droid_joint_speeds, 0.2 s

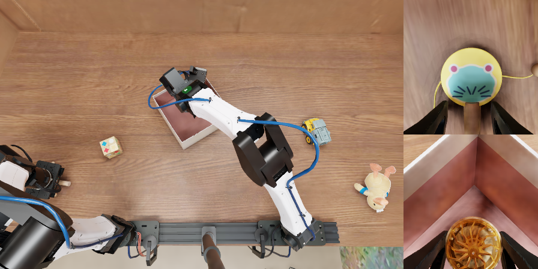R joints 41 138 108 -41 26 49, 458 42 31, 52 -13 -84, -22 -97 2, 51. L joints 55 94 48 -35 -4 -24, 153 494 15, 2 15 -99, 98 -18 -1, 42. Camera 63 35 791, 31 -2 -95, 0 -100 2

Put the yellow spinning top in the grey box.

[0.00, 0.00, 0.01, 0.00, 0.00, 0.00, 0.64, 0.00, 0.00, 0.00, 0.00, 0.00, 0.00, 0.55]
